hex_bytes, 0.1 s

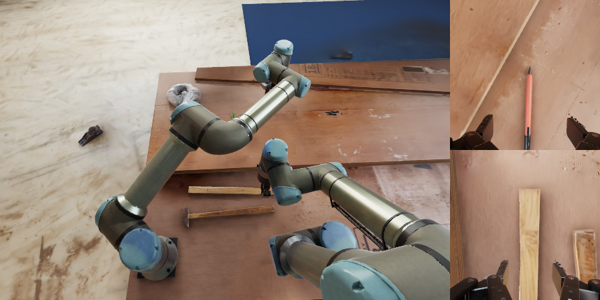R 150 933 376, 0 100 0, -1 0 -100, 56. L 236 920 852, 1 100 1, -52 0 85, 88. Camera 962, -1 86 52, 100 1 0

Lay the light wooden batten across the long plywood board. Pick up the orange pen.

8008008008008008005B47F780480880A80481C000
